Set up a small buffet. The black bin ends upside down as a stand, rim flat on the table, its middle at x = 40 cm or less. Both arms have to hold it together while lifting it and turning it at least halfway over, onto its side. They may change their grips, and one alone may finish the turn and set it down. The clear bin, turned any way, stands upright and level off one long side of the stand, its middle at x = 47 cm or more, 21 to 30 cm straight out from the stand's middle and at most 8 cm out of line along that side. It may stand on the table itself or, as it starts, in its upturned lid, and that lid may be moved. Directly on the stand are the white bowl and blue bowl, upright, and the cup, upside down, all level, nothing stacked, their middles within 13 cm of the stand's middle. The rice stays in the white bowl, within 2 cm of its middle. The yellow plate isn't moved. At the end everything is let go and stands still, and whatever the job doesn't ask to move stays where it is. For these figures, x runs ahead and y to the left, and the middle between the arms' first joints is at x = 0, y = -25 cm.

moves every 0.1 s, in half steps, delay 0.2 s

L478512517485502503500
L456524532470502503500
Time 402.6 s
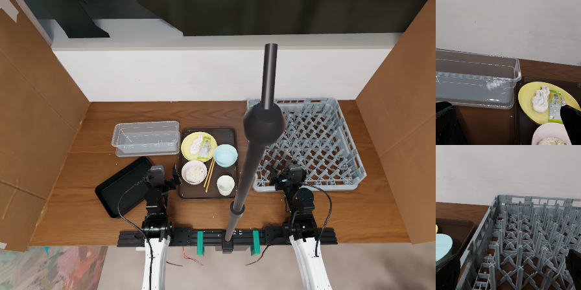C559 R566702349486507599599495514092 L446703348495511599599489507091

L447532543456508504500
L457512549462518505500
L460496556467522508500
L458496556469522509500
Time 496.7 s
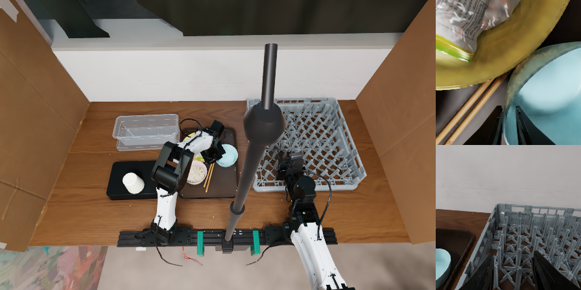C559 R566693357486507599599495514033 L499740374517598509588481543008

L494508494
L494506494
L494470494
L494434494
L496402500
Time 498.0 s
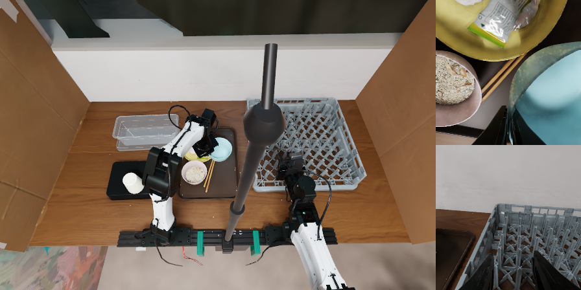C559 R566693357486507599599495514033 L488721372514599505587485547004

L413472490508502498496
L440472495509504496496
L441472493509504496496
L436474490508504495496
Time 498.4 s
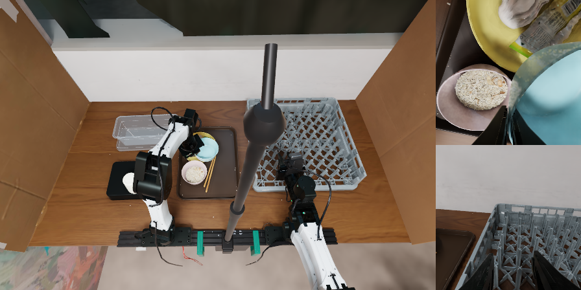C559 R566693357486507599599495514033 L473721371513599506585486550004

L420474490508502495496
L440474492509504496496
L442474491509506496496
L438474491509506496496
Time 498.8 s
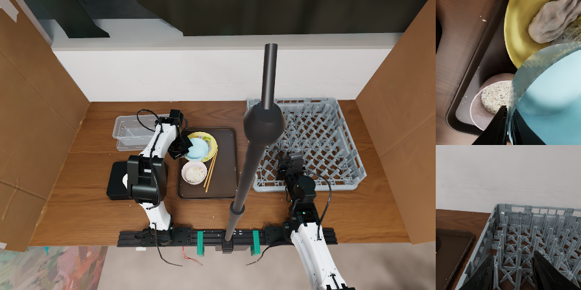C559 R566693357486507599599495514033 L462721370513599506584485552004

L420474490508502498496
L442476491508504498496
L444476493508504498496
L438476491508504498496
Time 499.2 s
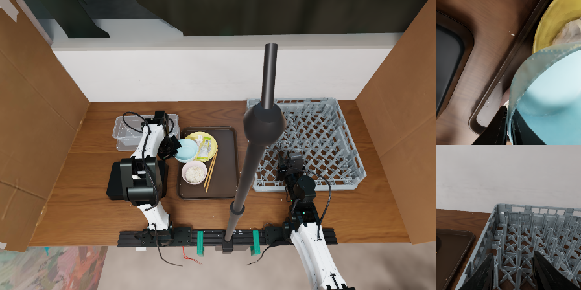C559 R566693357486507599599495514033 L450720369513599507583485553004

L420476490508502498496
L440476495508504498496
L443476499511506497496
L436476502511506497496
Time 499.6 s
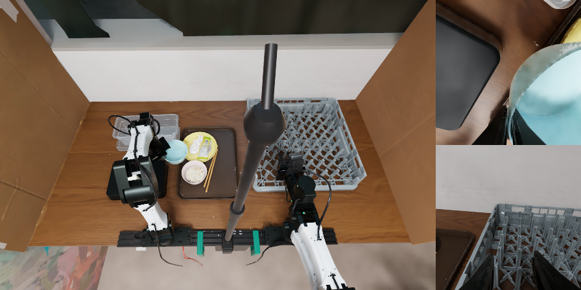C559 R566693357486507599599495514033 L439720366514599506582485555004

L417476502510502499496
L439478508510504499496
L439482508510504499496
L433484507508504498496
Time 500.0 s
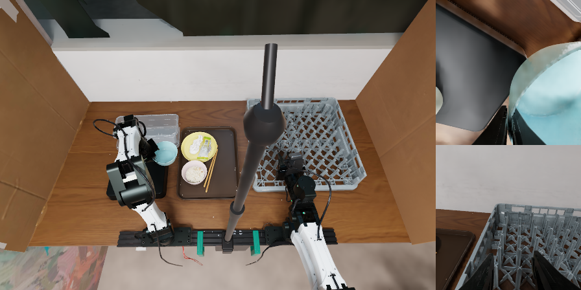C559 R566693357486507599599495514033 L427720364514599507581484556004

L415482506507502500496
L435482508509504501496
L436482506509504501496
L429482502509504501496
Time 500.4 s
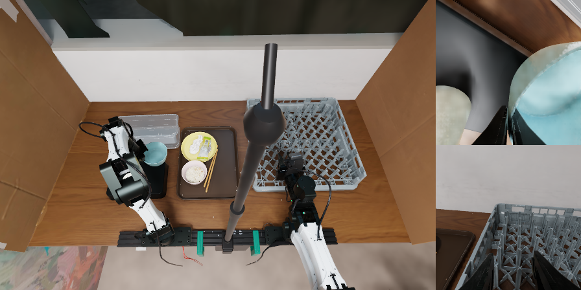C559 R566693357486507599599495514033 L416720363515599507580484558004

L412484499509500501496
L436486502507502500496
L438486498509504501496
L432484493509504501496
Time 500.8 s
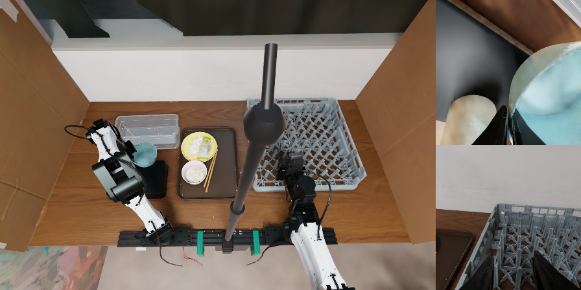C559 R566693357486507599599495514033 L405720362515599508579484559004

L415484487509500501496
L435484492508500502496
L440486488508502502496
L437486481506502501496
